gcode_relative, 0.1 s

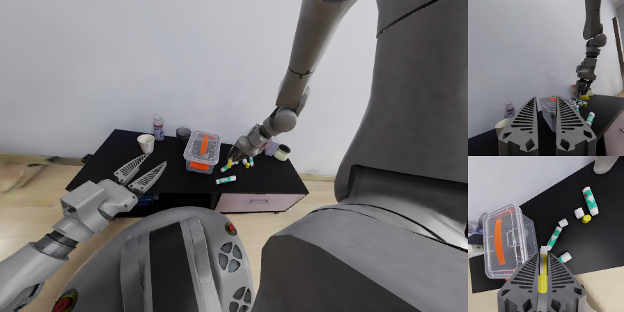R 418 -331 418, 33 16 -93, -58 -74 -34, 19. L 393 1 497, 67 -74 10, -73 -67 -12, 50. Base. Head -32 48. Camera 44 -7 873, 56 -50 -66, -43 -86 28

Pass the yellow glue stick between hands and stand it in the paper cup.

T1 G91 G1 X3.1 Y11.5 Z8.2 A2.5 B0.3 C-2.8 S0.0
T2 G91 G1 X1.9 Y-10.4 Z1.5 A-0.2 B-1.0 C-1.9 S50.4
